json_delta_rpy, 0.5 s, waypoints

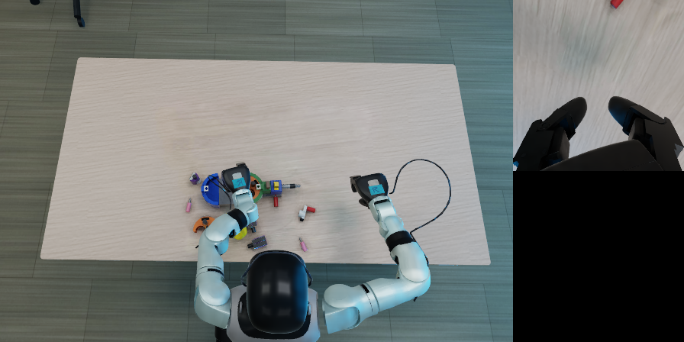R 321 -264 147, 0 2 -100, 89 45 1, 24, tips -11 66 126, -10 97 124, -47 42 56. L 391 111 45, 26 5 -96, 96 4 26, 0, tips 8 77 122, 8 84 125, 46 40 54. Camera 59 57 1200, 30 0 -95, 3 -100 1

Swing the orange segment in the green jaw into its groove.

{"right": {"position": {"x": 0.1, "y": 0.1, "z": 0.1}, "rotation": {"roll": 0.0, "pitch": 0.1, "yaw": 0.0}, "grip": 0.31, "thumb": {"thumb_x": 0.1, "thumb_y": 0.5, "thumb_z": -0.1}, "index": {"index_x": 0.1, "index_y": -0.3, "index_z": -0.1}, "middle": {"middle_x": 0.0, "middle_y": 0.0, "middle_z": -0.1}}, "left": {"position": {"x": 0.8, "y": -2.1, "z": 2.5}, "rotation": {"roll": -0.7, "pitch": 0.2, "yaw": -1.0}, "thumb": {"thumb_x": 0.0, "thumb_y": 0.1, "thumb_z": 0.0}}}
